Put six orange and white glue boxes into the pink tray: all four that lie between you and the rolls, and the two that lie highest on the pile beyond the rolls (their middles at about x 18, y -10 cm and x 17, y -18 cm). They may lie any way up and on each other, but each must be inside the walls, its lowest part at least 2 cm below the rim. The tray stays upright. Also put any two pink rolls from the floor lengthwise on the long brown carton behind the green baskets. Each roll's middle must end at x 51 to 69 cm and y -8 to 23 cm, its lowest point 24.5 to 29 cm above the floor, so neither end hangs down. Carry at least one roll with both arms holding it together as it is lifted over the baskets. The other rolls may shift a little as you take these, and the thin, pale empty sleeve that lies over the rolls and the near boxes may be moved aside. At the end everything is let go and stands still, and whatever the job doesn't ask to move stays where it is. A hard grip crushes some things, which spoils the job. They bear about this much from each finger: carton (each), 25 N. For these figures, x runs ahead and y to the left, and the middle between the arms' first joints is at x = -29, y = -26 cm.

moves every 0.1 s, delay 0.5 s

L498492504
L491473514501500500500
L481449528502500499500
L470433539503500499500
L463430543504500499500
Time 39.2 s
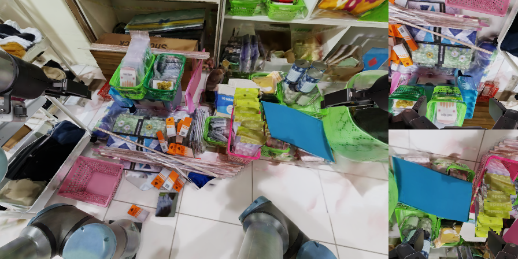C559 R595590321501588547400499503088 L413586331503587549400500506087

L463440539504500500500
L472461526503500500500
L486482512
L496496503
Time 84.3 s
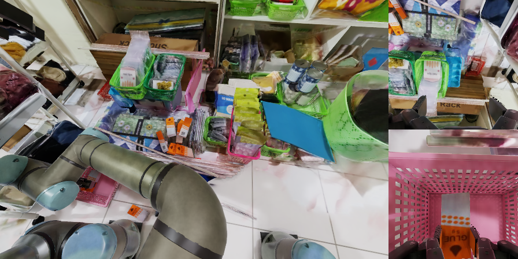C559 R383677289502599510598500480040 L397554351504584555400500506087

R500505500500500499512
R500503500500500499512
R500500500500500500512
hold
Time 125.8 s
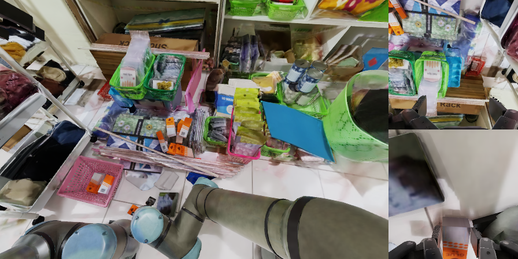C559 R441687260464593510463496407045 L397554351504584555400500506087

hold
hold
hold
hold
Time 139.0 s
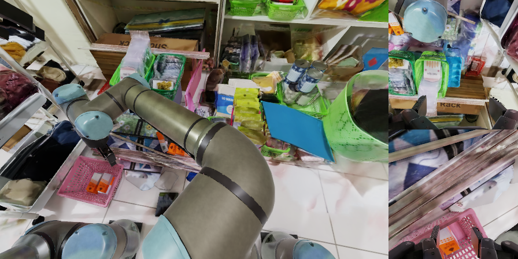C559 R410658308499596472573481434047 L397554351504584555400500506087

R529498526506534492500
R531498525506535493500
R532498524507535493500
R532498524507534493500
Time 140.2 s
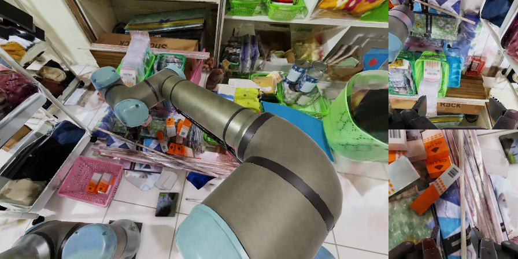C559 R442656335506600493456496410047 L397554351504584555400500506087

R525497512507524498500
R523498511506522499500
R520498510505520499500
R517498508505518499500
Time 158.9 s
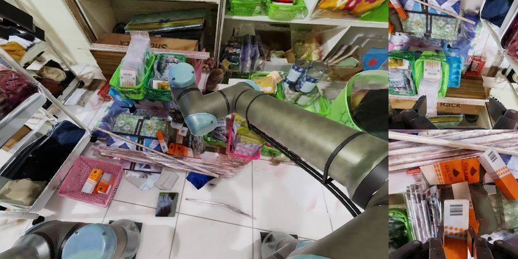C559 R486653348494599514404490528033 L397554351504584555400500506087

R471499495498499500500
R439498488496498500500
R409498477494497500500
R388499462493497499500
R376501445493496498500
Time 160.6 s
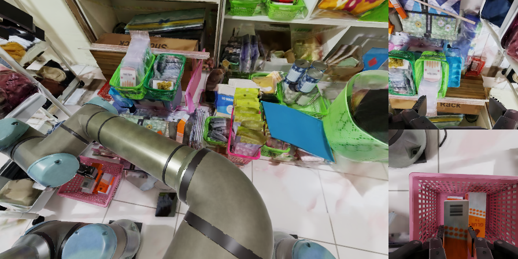C559 R396654291501600498402501519033 L397554351504584555400500506087

R500513500
R500517499
R500518499501500500500
R500518499
R500518500
R500518500
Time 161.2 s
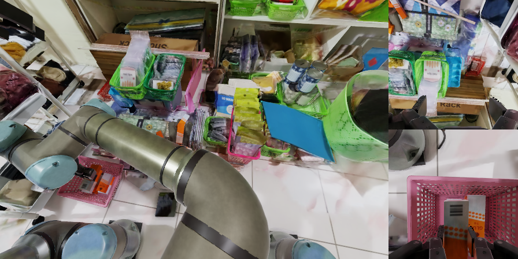C559 R395656290501600497402502519033 L397554351504584555400500506087

R500515500501500499500
R501515500
R501515500
R501518500
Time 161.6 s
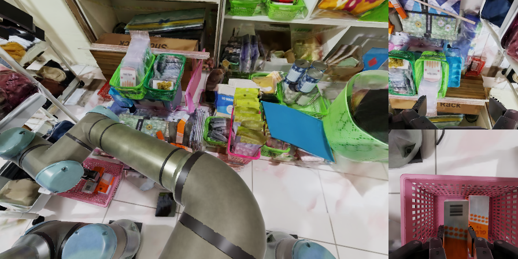C559 R395662290501600498402501519033 L397554351504584555400500506087

R500516500
R500513500
R500510500
R501506500500500500510
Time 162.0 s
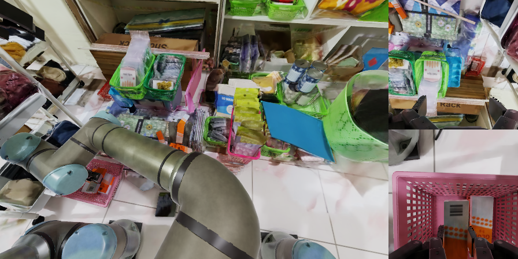C559 R395667290502600499402502519033 L397554351504584555400500506087

R501503500500500500510
R501501499500500500510
hold
hold
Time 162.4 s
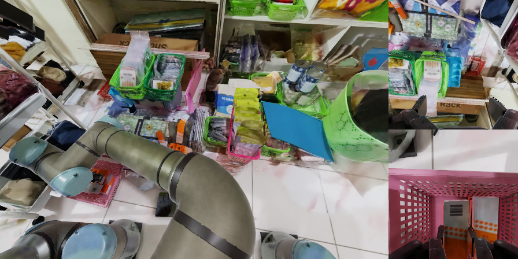C559 R395672290502600499402502519033 L397554351504584555400500506087

hold
hold
hold
hold
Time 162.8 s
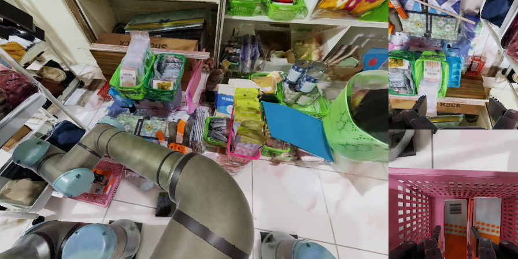C559 R395673290502600499402502519043 L397554351504584555400500506087

hold
R500494500
R500488500
R500483500
R500487501
R500488501
R500488500
R501485500500500500477
R502486500500500500477
R503485500500500500478
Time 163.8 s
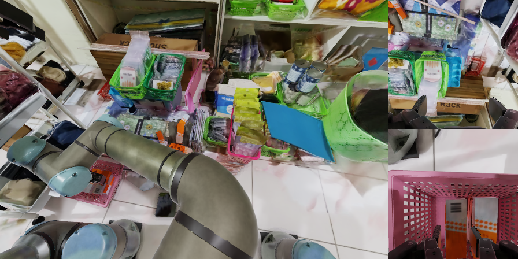C559 R396669290502600499402502519043 L397554351504584555400500506087

R503484500500500500493
R504483501
R503487501
R502493502
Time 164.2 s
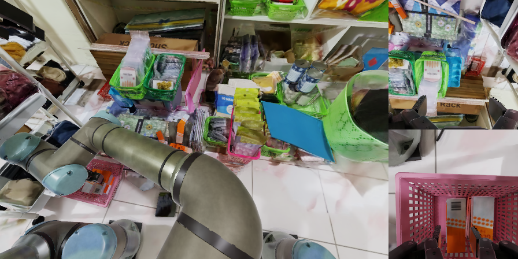C559 R396665290502600499402502519035 L397554351504584555400500506087

R500498501
hold
hold
hold
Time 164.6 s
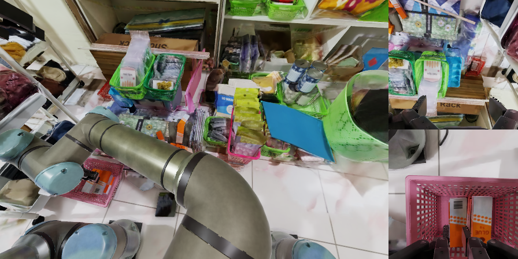C559 R397660289502600499402502519020 L397554351504584555400500506087

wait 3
R501500501
R504500504500497500500
R509499507500495500500
R514499511500492501500
R519498514500490501500
R523498517500487501500
R527498518500485501500
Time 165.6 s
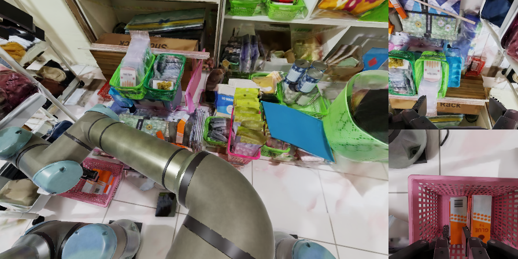C559 R397658290502600499402502519020 L397554351504584555400500506087

R531498520500484501500
R535498521500482501500
R538498521500480501500
R540499520500479501500
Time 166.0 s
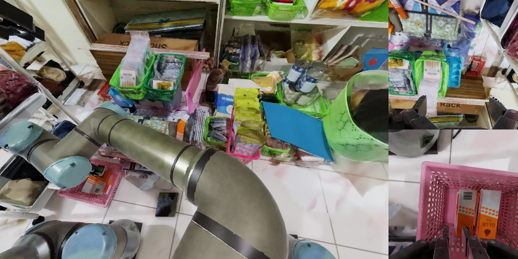C559 R403658294501600499400501508020 L397554351504584555400500506087

R543500519500479501500
R544501518500478501500
R546502516500477502500
R547502514501477502500
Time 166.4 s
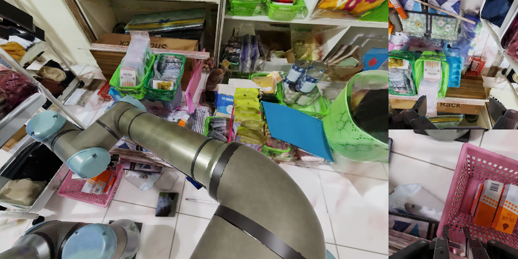C559 R414658302500600499401500487020 L397554351504584555400500506087

R547502512501477501500
R547503510501477501500
R546504508501478501500
R545505505501479501500
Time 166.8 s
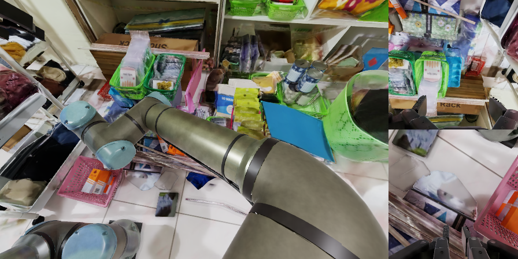C559 R430658309499600499408499460020 L397554351504584555400500506087

R541505503501480501500
R539505501501481500500
R536505499501482501500
R533505498501484500500
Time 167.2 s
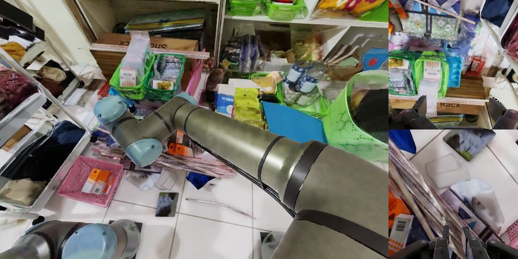C559 R447659313498600500424498435020 L397554351504584555400500506087

R529505498501485501500
R524504498501488500500
R519503498501490500500
R514502498501493500500
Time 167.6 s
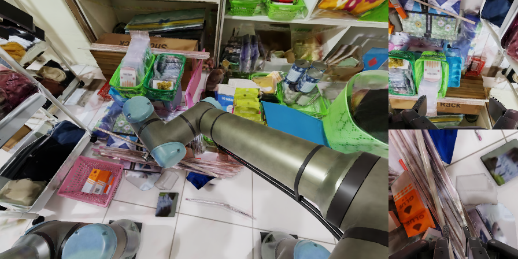C559 R462661315497600500442498418020 L397554351504584555400500506087

R509502499501496500500
R504501499
hold
hold
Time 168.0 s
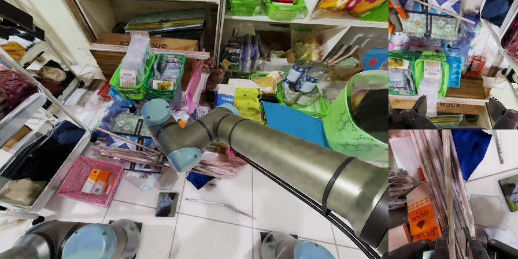C559 R472663314496600501458499409020 L397554351504584555400500506087

hold
hold
L500503501
L499514506498496498500
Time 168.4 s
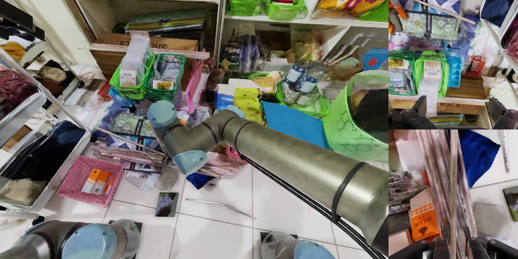C559 R475663314496600501462500407020 L397554351504584555400500506087

L498531513495491495500
L496548519492485493500
L495563521490481492500
L493575521488478491500
L493586519487475490500
L491593515486472490500
L492599508486470491500
L490600501486469492500
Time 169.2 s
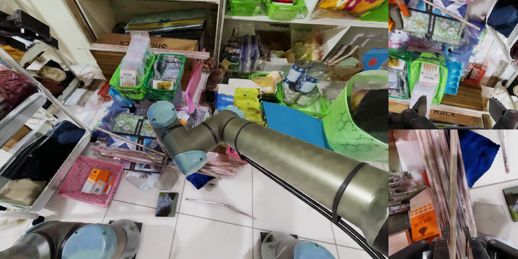C559 R475663314496600502462500407020 L396566355502587549400506493087

L490599494486468493500
L490595488486469495500
L491589482487470497500
L492580478489473498500
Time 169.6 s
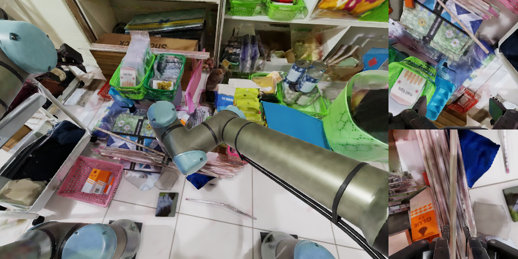C559 R475663314496600502462500407020 L394593361500593537407514465087

L492568477490476499500
L494555478492481499500
L495541482494485500500
L497525488496491500500
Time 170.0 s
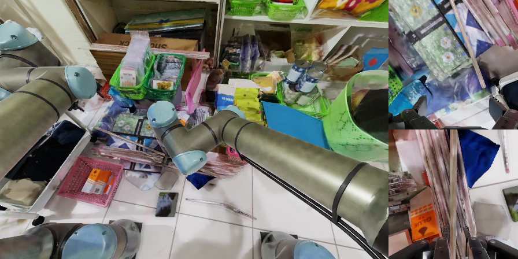C559 R475663314496600502462500407020 L390633359498599517433511426087

L498511495498496500500
L499503498
hold
hold
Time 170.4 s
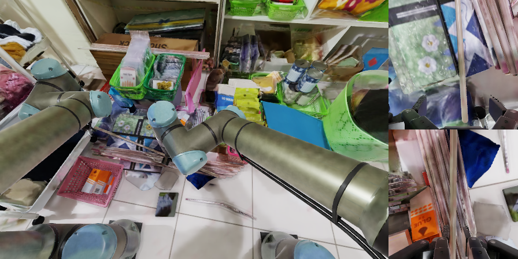C559 R475663314496600502462500407020 L388657351496600504457502410087

hold
L500506500500499500460
L500511500500499500460
R500506501 L500512500500499500460
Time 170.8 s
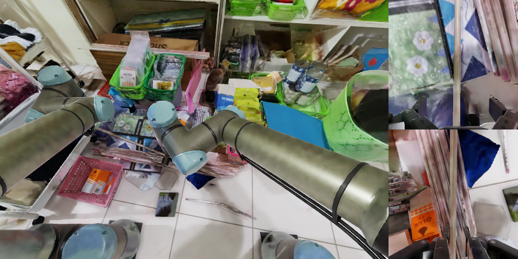C559 R475663314496600502462500407020 L387661349496600501462500407087

R500512501 L499508500500500500460
R500517501 L499506500500500500470
R500518501 L499507500500500500479
R500518502 L500507500500500500490
R500513502499499500500 L500505500
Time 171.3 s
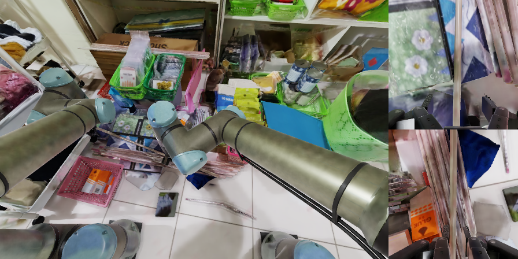C559 R475663314496600502462500407020 L387663349496600501463500407063

R501510501 L500507500
R500510500 L500510500
R500509500 L500510500
R500507500 L500507500
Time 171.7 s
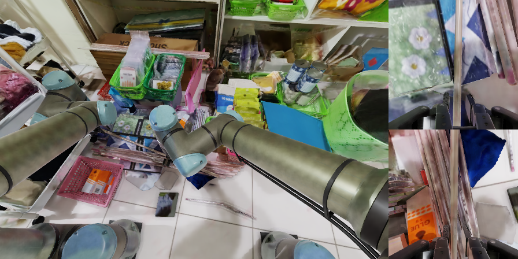C559 R475668314496600502462500407020 L387666349496600502463500407026

R500505500 L500504500
R500505500 L500504500
R500504500 L500503500
R500502500 L500502499
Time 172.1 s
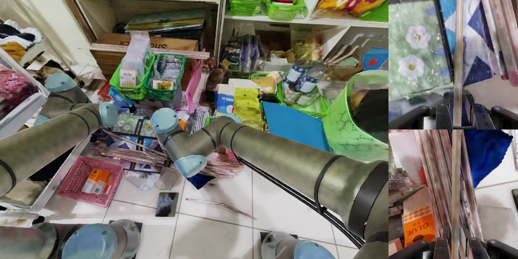C559 R475672314496600501463500407020 L387668349496600502463500407025

R500501500500500500483 L500501499500500500477
R500501500500500500483 L500501500500500500477
R500501500500500500483 L500500501500500500478
R500501500500500500492 L500500500500500500491
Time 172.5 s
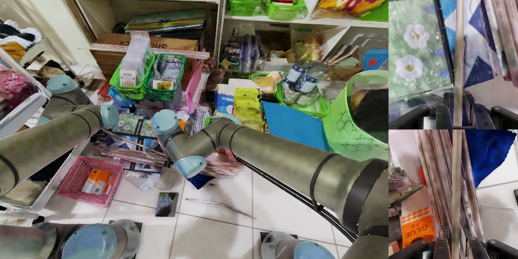C559 R475674314496600501463500407020 L387670349496600502463500407025

R500501500500500500492 L500500500500500500491
R500500500500500500492 L500500500500500500491
hold
hold
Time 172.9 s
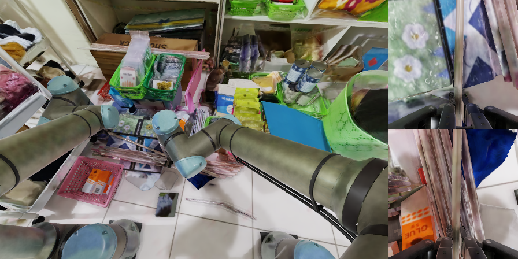C559 R475674314496600501463500407011 L387670349496600502463500407011

hold
hold
R500497499 L499497499
R500495499 L499495499
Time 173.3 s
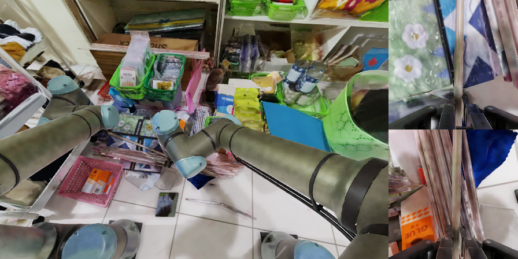C559 R475674314496600501463500407011 L387670349496600502463500407011

R501491496 L500491496
R501489494 L500489495
R502487493 L501487494
R502487494 L502487495
R504485496 L503485496
R504484498 L503483498
R504483499 L503482499
R503485499 L502485500
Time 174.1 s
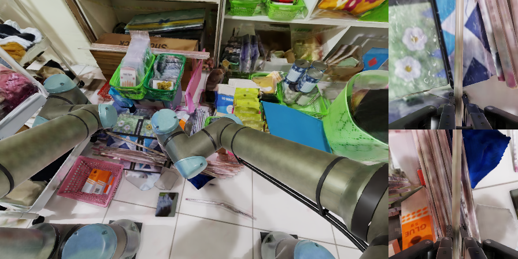C559 R475672313496600501463500407011 L387668348496600502463500407011

R502491500 L501491500
R501496500 L500497501
hold
hold
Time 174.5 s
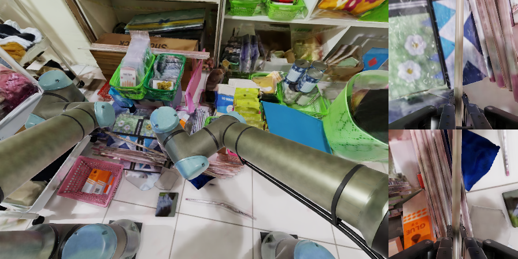C559 R476666311496600501463500407011 L388662346496600501463500407011

R501494502 L501495503
R502488504501500499490 L502491504500500499490
R503484506 L502488505
R503483506501500498490 L502488505501500498490
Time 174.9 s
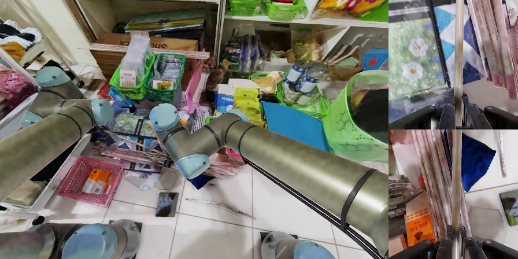C559 R476663311496600501463500407011 L389659346496600501463500407011

R503483506 L502488505
R503483506500500498490 L502488505501500498490
R503484505501500498490 L502488505
R503485505 L502489505
R502485506 L501488506500500499490
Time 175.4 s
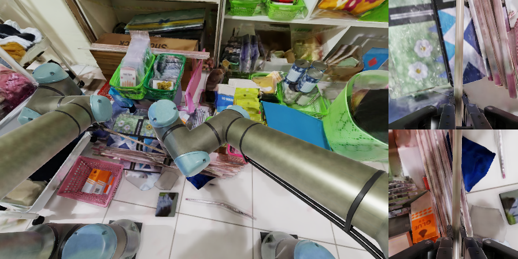C559 R477660312497600502463500407011 L390657347497600501463500407011

R502485508501500499490 L501487507501500499490
R502485509 L501486507
R503485509 L501487506501499499490
R503485510501499499490 L501486507
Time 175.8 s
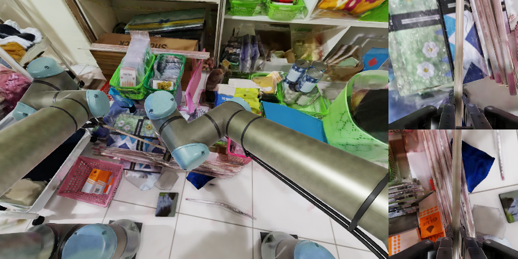C559 R478654314499600502463502407011 L390653349499600502463502407011

R503485510 L501486507
R502485509 L501486507501499499490
R502486508501499499490 L501488506
R502486510 L501488507
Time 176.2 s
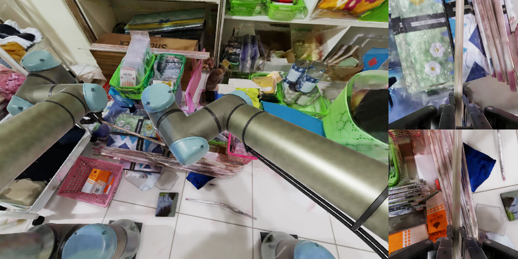C559 R479649316501600503463503407011 L391648351500600503463503407011

R502486511 L500488508501499500490
R502487512502500500490 L500488509
R502488511 L500488508502499500490
R502488511502499499490 L500487508
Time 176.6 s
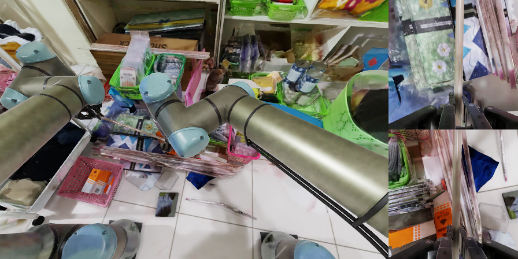C559 R479644319501600504464504407011 L391643354501600504464504407011

R502486512 L500487508
R502487512 L500486509501500499490
R502488511501499500490 L501489508
R502488511 L501489508501499499490
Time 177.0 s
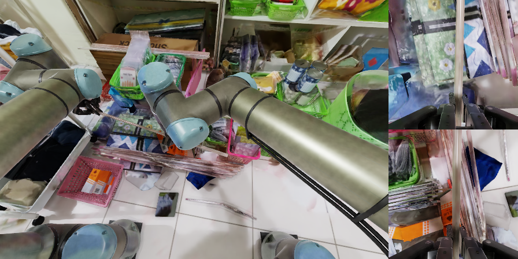C559 R480639323502600505465506407011 L392639357502600506465506406011

R502488511 L500488508
R502487512501500499490 L500487509
R501488512501499499490 L500488509501499500490
R502488512 L500488509
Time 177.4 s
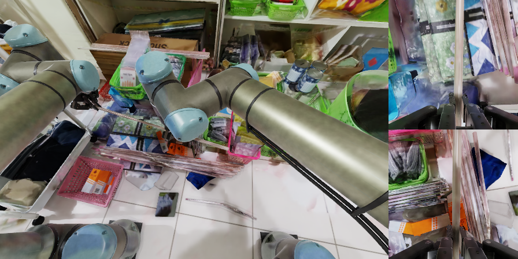C559 R480634327502600507466507406011 L392634360502600507466508406011

R502488512501499500490 L500488509
R502488511502500500490 L501487509501500499490
R502489511 L501489508
R502489511501499499490 L500489508501499499490
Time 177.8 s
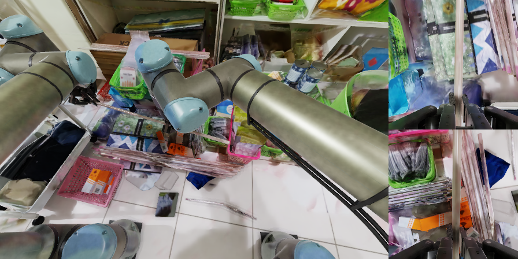C559 R481630330502600507466508406011 L392630362503600508466508406011

R501489513 L500490509
R501489513501499499490 L500489510501499500490
R502489513 L500490510
R502488513502499499490 L501489510501499500490
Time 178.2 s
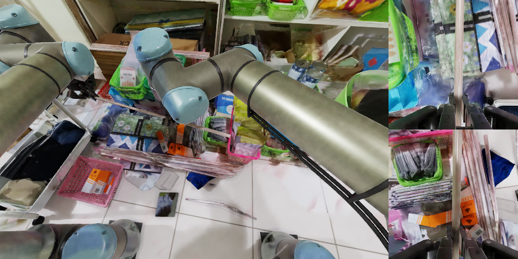C559 R481625335503600509467510406011 L392625366503599510467510406011

R502488514 L501490510
R502489513 L501489510501499500490
R501490512501499500490 L500490510
R502491513 L501491510502499499490
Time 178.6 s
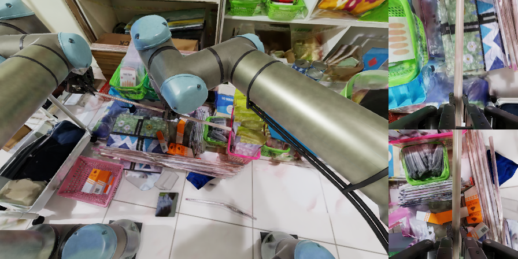C559 R481621339504599510468511406011 L392621369504599511468511406011

R502491514502499500490 L501492511
R502491516502499499490 L501492511502499499490
R501491515503499499490 L500491512502499500490
R501491515 L500491511
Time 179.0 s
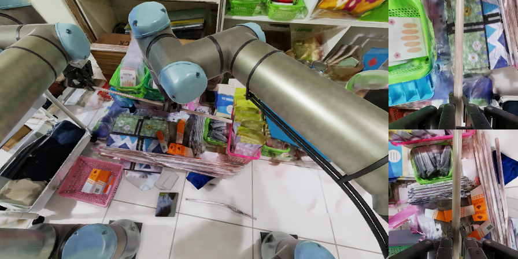C559 R482617343504599512469513406011 L392617373504599512469513406011

R501491515502500500490 L501491512502499499490
R502491515502499500490 L501492512
R502492515 L501493511502499499490
R502493515502499499490 L501493512
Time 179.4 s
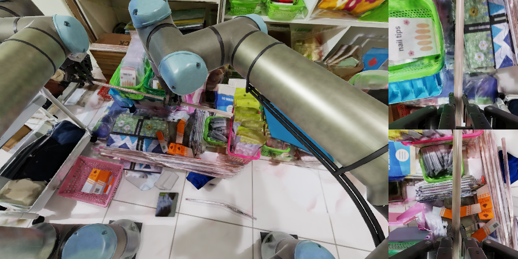C559 R483614348504599514471515406011 L393614377504599514470515406011

R502494516503499499490 L501494512503499499490
R502494516503499499490 L501494514
R502494517503499499490 L501494513503499499490
R501494517 L501494513
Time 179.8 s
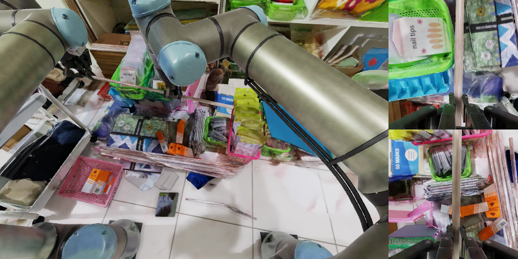C559 R483611353505599516471517406011 L393611381505598517471518406011

R502494516503499499490 L501494513503499499490
R502494516503499500490 L501494514
R502494516503499500490 L501494513503499499490
R501495516503499499490 L501495513
